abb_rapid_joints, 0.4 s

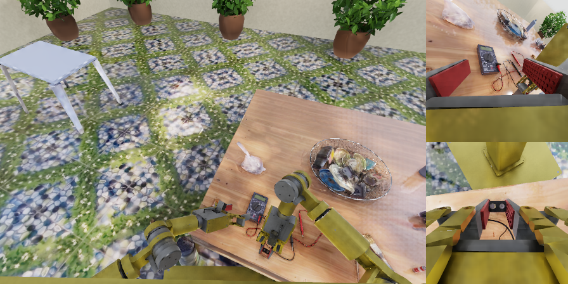R joints -86 99 -127 87 17 -105 70, 259 -181 34, -35 19 -92, 48 87 -1, 26. L joints -77 -99 145 -92 4 36 -21, 378 -86 126, 40 -74 -55, -57 -66 48, 83. Torso joints 133. Base. Camera 65 0 893, 66 2 -76, 2 -100 -2
T_ROB_R: MoveAbsJ [-85.8,99.2,-127.1,86.8,17.2,-105.0,70.4], vmax, fine, tool0;
T_ROB_R: g_MoveTo 25.7;
T_ROB_L: MoveAbsJ [-76.8,-99.1,145.0,-92.2,4.0,35.8,-20.7], vmax, fine, tool0;
T_ROB_L: g_MoveTo 83.0;
Set_torso [132.9];
Set_base [0.0,0.0,0.0];

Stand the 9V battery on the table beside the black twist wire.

T_ROB_R: MoveAbsJ [-85.5,99.2,-127.1,86.7,17.5,-104.9,70.4], vmax, fine, tool0;
T_ROB_R: g_MoveTo 57.0;
T_ROB_L: MoveAbsJ [-76.8,-99.4,145.0,-91.5,4.0,35.5,-20.7], vmax, fine, tool0;
T_ROB_L: g_MoveTo 30.6;
Set_base [0.0,-0.1,0.0];
